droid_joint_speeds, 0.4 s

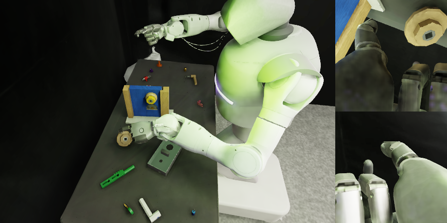R joints 52 -69 44 100 -5 -8 -6, 554 -247 388, 43 89 14, -76 27 59, 28, tips -51 -72 199, -47 -106 197, -29 -73 101, -9 -76 96, 11 -84 87. L joints 33 -35 48 89 -110 -4 -37, 561 150 90, 43 -42 -80, 79 60 12, 90, tips -59 45 197, -60 153 196, -23 80 98, -2 81 92, 15 86 84. Camera 364 727 826, 4 -70 -72, -100 -5 0

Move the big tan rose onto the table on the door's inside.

[0.00, -0.03, 0.07, 0.02, 0.17, -0.06, -0.02, 0.68, 0.000, 0.000, 0.000, 0.000, 0.000, 0.000, 0.000, 0.000, 0.000, 0.000, 0.000, 0.000, 0.000, 0.000, 0.000, -0.05, 0.20, 0.24, -0.11, -0.14, 0.22, -0.08, 0.02, 0.000, 0.000, 0.000, 0.000, 0.000, 0.000, 0.000, 0.000, 0.000, 0.000, 0.000, 0.000, 0.000, 0.000, 0.000]
